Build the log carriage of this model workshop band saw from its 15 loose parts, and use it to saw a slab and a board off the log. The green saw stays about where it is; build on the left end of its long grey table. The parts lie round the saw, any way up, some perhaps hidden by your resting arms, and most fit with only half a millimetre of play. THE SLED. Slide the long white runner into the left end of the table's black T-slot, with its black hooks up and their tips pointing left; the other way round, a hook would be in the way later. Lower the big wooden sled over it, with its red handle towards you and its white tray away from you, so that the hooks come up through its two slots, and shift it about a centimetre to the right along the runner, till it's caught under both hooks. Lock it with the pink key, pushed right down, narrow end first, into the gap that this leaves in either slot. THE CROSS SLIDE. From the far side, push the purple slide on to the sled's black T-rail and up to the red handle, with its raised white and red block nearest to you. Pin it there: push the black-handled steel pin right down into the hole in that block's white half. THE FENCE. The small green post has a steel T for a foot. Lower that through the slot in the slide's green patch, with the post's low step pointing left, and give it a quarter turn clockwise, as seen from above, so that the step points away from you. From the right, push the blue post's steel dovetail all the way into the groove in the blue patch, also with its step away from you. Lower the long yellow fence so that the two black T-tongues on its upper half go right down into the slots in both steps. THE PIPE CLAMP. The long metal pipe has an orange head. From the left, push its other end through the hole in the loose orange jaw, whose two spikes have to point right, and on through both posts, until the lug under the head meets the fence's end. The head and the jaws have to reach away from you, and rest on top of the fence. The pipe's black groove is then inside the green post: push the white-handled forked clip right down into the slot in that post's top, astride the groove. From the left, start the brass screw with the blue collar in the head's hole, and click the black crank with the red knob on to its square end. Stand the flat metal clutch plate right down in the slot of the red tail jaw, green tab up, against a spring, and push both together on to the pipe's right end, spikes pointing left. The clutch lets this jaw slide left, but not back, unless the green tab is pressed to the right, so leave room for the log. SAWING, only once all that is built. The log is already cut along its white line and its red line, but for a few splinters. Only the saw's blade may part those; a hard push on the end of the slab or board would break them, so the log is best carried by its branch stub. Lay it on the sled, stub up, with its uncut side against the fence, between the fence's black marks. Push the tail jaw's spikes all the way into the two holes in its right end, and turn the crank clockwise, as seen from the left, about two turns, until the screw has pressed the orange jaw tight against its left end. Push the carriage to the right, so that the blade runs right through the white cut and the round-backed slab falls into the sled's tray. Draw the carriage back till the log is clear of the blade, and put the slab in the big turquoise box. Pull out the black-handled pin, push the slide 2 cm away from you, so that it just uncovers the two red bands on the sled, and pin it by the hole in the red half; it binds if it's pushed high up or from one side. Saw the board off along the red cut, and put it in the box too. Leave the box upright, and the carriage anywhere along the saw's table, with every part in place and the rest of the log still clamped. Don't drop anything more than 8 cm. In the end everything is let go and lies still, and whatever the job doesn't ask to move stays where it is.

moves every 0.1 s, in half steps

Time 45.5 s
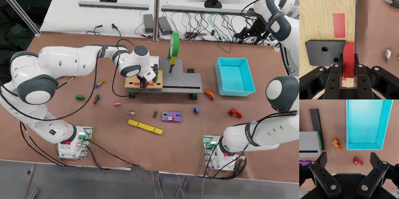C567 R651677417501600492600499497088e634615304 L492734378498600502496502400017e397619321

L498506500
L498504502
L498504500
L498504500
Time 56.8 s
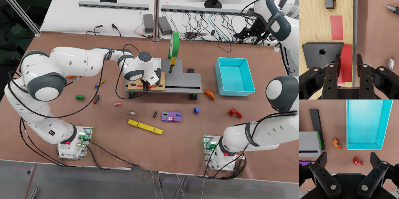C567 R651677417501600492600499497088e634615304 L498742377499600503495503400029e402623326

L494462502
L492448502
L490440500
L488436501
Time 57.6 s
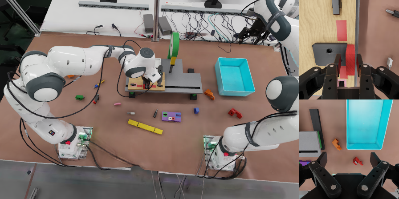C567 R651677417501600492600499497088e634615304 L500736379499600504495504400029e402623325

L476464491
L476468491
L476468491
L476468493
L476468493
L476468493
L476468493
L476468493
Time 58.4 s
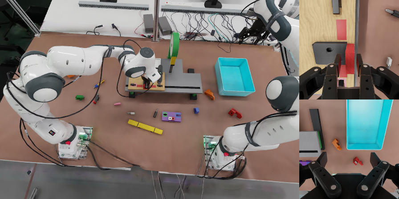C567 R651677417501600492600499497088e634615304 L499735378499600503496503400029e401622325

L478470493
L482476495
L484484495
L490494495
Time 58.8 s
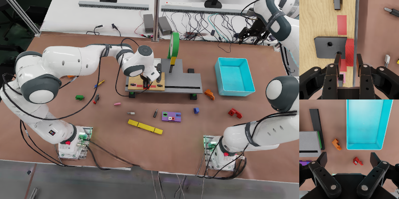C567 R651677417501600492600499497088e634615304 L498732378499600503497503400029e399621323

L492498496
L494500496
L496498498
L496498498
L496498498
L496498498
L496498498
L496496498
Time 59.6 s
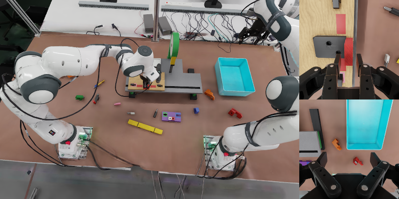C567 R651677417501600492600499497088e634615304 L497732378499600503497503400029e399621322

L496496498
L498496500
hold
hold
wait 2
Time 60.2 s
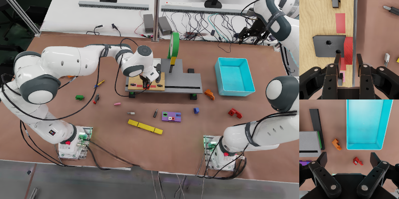C567 R651677417501600492600499497088e634615304 L497732378499600503496503400029e399620322

L500484498
L500468498
L498460498502490498500
L492460496500480500500
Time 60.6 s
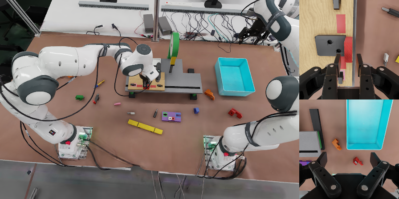C567 R651677417501600492600499497088e634615304 L497728377500600503497503400029e398619321

L484458493500462500500
L478458491500448500500
L461462488500432500500
L447464483500422500500
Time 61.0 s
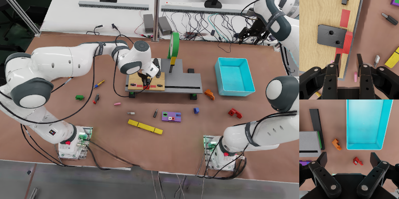C567 R651677417501600492600499497088e634615304 L495722376501600502521502402029e395617317

L431474481500414500500
L423480480500412500500
L417492478500410500500
L417498478502408500500
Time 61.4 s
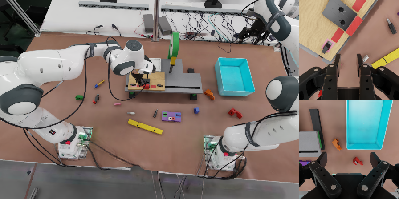C567 R651677417501600492600499497088e634615304 L485720372500600501560501420029e389614309

L419510478502408500500
L425518480502408498500
L433526483502408496500
L435532485504408496500
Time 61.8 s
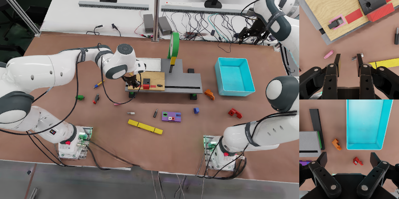C567 R651677417501600492600499497088e634615304 L474723368499600501589501454029e384612302

L441538487504408496500
L443542487504408496500
L449544489502410498500
L451546488502410498500
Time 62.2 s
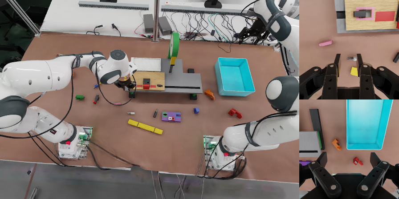C567 R651677417501600492600499497088e634615304 L465731366499600500600501498029e381612299

L457548490502410498500
L459550490504410498500
L463550488504410498500
L465552488504410498500
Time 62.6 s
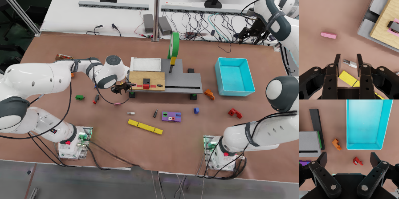C567 R651677417501600492600499497088e634615304 L458740364499600500591501542029e381612298

L467552490504410498500
L467552490504410498500
L470554492502410498500
L474556491502410498500
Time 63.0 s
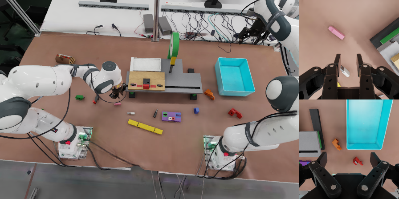C567 R651677417501600492600499497088e634615304 L451749362499600501563500578029e381612298

L478560493502410498500
L482564493500410498500
L488570493498414496500
L494574492498416496500
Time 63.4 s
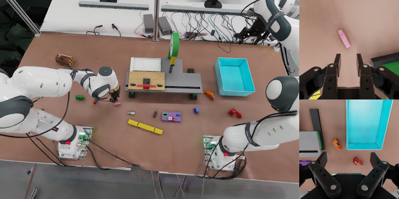C567 R651677417501600492600499497088e634615304 L445757361499600502523498597029e382612299

L502570494496426496500
L508564496496434498500
L514554499496448498500
L516544503498460500500
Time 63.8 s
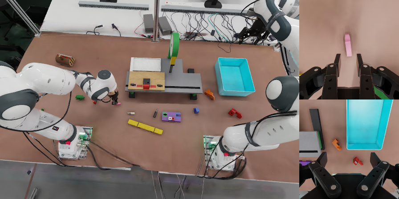C567 R651677417501600492600499497088e634615304 L443764360500600501490499600029e385613306

L518546503498474500500
L518550503500484500500
L520548503500492500500
L520544501
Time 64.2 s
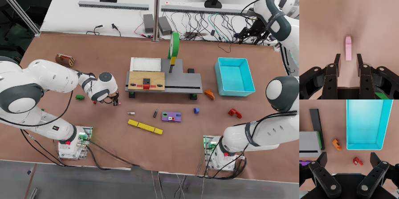C567 R651677417501600492600499497088e634615304 L443769360499600501483499598029e386614311

L518534503
L518524505
L518516507
L520512509
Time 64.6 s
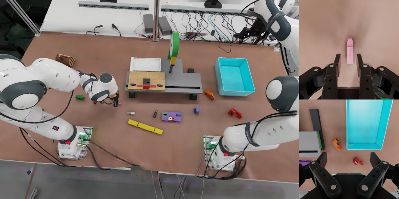C567 R651677417501600492600499497088e634615304 L442771360499600501482499598029e387615314

L520510509
L520510509
L520510509
L520510509
L520510509
L520510507
L518510503
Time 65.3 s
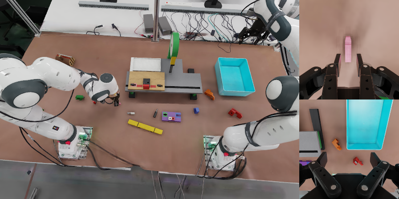C567 R651677417501600492600499497088e634615304 L444772361499600501481499598029e388615316

L514508499
L508504498
hold
hold
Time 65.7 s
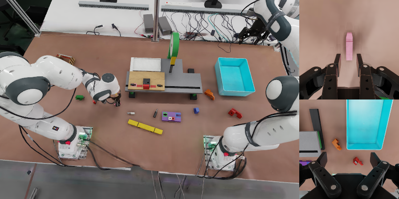C567 R651677417501600492600499497088e634615304 L445773360500600500481500598029e389616318

L496494500
L496494500
L496494500
L496494500
L496494500
L496494500
L494494500
L494498500
L494502500
L494504500
L494508498
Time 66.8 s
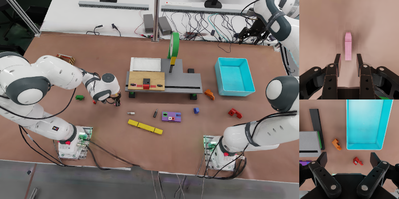C567 R651677417501600492600499497088e634615304 L445773361500600501481499598029e389616319

L496512496
L496516494
L496522492
L498528492
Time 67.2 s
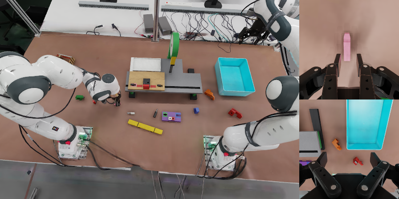C567 R651677417501600492600499497088e634615304 L445774361499600502481498598029e389616319

L498526492
L498526492e521510515
L498526494e523510513
L500524494
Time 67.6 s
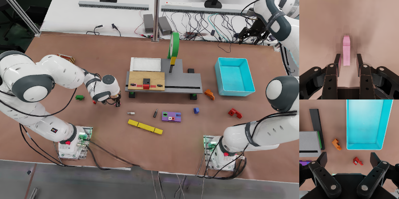C567 R651677417501600492600499497088e634615304 L444777361499600502481498598029e391618321

L502520492
L502516492
L502512496
L502508496
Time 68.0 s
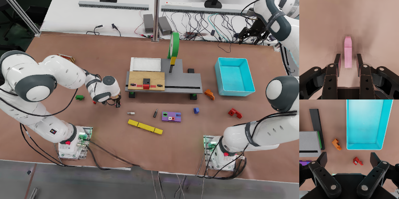C567 R651677417501600492600499497088e634615304 L445779361499600502482498598029e393618322

L502508498
L502506498
L502506496
L502506496
L502506496
L502506496
L502506496
L502506496
L502506498
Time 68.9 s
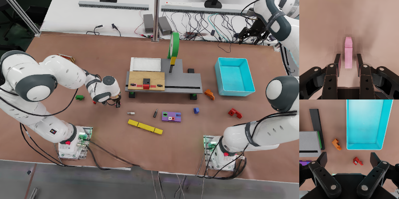C567 R651677417501600492600499497088e634615304 L444779361499600501481499598029e393618322

L502504498
hold
hold
hold
hold
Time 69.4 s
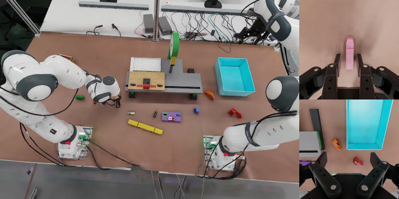C567 R651677417501600492600499497088e634615304 L445780360499600501480499598029e393619323

hold
hold
hold
hold
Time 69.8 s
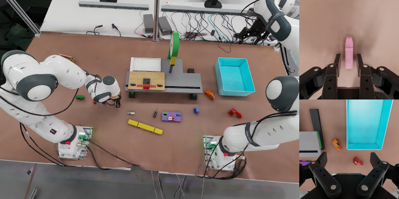C567 R651677417501600492600499497088e634615304 L445780360500600501481499598029e393619323

hold
hold
L500500500498500498471
L500500500498500498471
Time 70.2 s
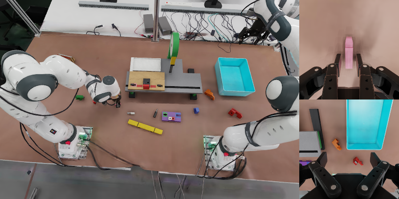C567 R651677417501600492600499497088e634615304 L445779360500600500481500598020e393619323

L500500500500500500472
L500500500500500500488
L500500500500500500488
L500500502500500500488
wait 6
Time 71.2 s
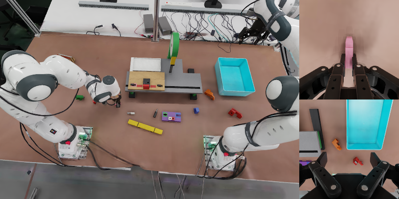C567 R651677417501600492600499497088e634615304 L445779360500600500482500598012e393619323

hold
hold
hold
hold
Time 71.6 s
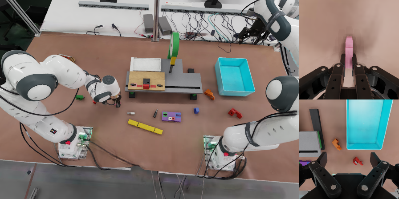C567 R651677417501600492600499497088e634615304 L445779361500600500481500598012e393619323

hold
L498484500
L498470500
L498452498502504500490
L496436498502508502490
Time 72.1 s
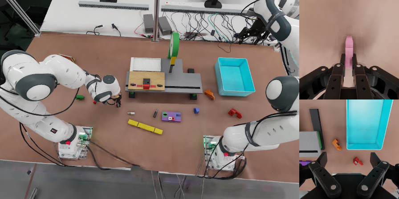C567 R651677417501600492600499497088e634615304 L446778361501600499483501599012e392618322

L494430496506522502490
L494430496510534501490
L494432492514548501490
L491434488516560503490
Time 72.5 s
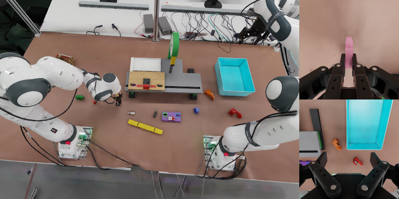C567 R651677417501600492600499497088e634615304 L449771361501600502502498600012e389616316

L489434483518570505490
L489432481522576507490
L491430480524580509490
L493428478525582511490
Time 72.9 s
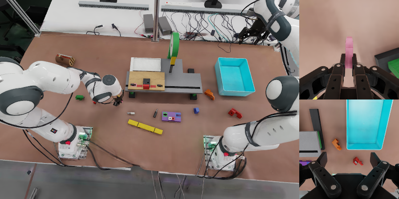C567 R651677417501600492600499497088e634615304 L451765360502600509540491591012e386613308

L493428478525582513490
L493428478525582515490
L495430478525582517490
L495430480525582519490
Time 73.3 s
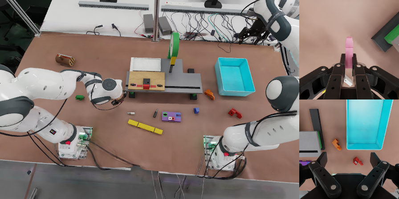C567 R651677417501600492600499497088e634615304 L454757357502598518575487565012e383612300

L497432480527580521490
L497432480527580521490
L499434480527578523490
L497434480527578523490
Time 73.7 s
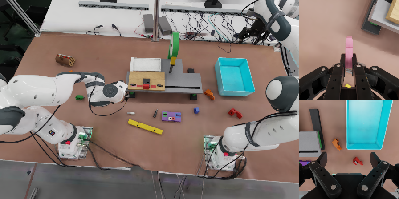C567 R651677417501600492600499497088e634615304 L457750355501596528596491527012e379611293

L499432482527578527490
L499432482527578527490
L501432482528576531490
L503432484530576531490
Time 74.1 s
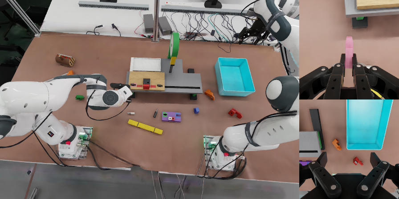C567 R651677417501600492600499497088e634615304 L459744353501593538599505486012e374612287

L505430486530574533490
L509428490530572535490
L514428493532570536490
L518426495532570538490
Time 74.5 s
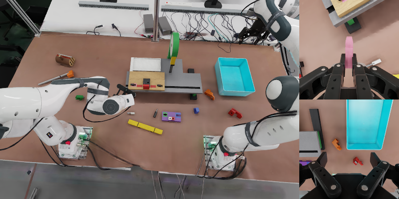C567 R651677417501600492600499497088e634615304 L461737351501587549584526452012e371612283

L520428499532568540490
L520428501532568542490
L520428507532566544490
L521430511534564546490
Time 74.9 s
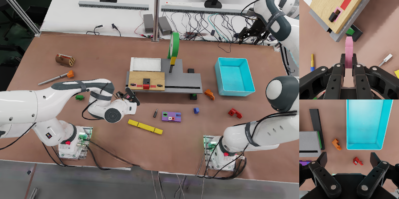C567 R651677417501600492600499497088e634615304 L465730352502580560553550432012e370612282

L523434517535560550490
L523438523535558550490
L525448529535556554490
L526460535533554556490
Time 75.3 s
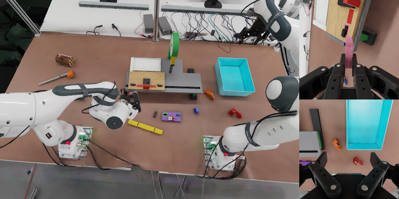C567 R651677417501600492600499497088e634615304 L469722356502568573515572433012e371612282

L524474541533550558490
L524488545531548561490
L523498551531544565490
L523502551531540567490
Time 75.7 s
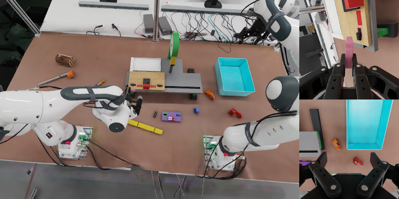C567 R651677417501600492600499497088e634615304 L471719363503554584474582448012e375612285

L523506551533538568490
L525508551533536568490
L522510549533532568490
L522512549534528570490
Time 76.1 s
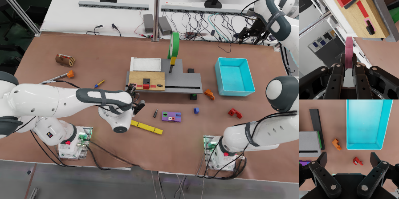C567 R651677417501600492600499497088e634615304 L473719371503538592438573472012e384612293

L522514547534524572490
L522516547534522572490
L522522545534520574490
L520526545534516574490
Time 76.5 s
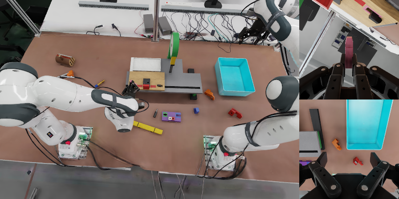C567 R651677417501600492600499497088e634615304 L475721379503521598413548492012e395615304

L518530541532512573490
L518532535529508569490
L515532527525504561490
L515528519523504553490
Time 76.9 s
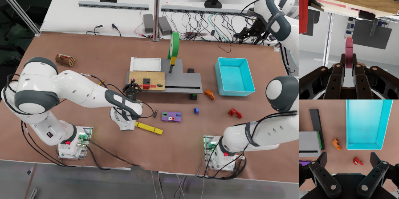C567 R651677417501600492600499497088e634615304 L476725384502507600401516501012e405621315

L515522511518502539490
L514518505516502531490
L512522501511502519490
L512528499509502512490
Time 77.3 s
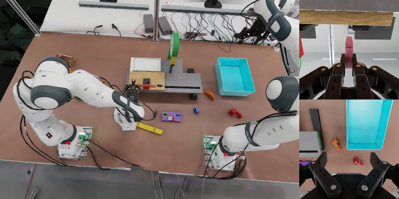C567 R651677417501600492600499497088e634615304 L476730386502502600400502502012e411626321

L510526498506502506490
L508522498504502504490
L508510498
L506500498
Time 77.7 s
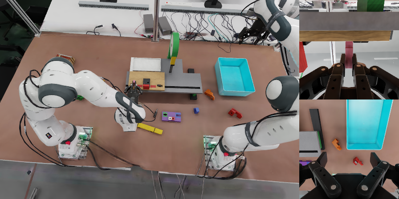C567 R651677417501600492600499497088e634615304 L477734386502502600400500502012e415629323

L504494498
L504492498
L504492496
L504494496
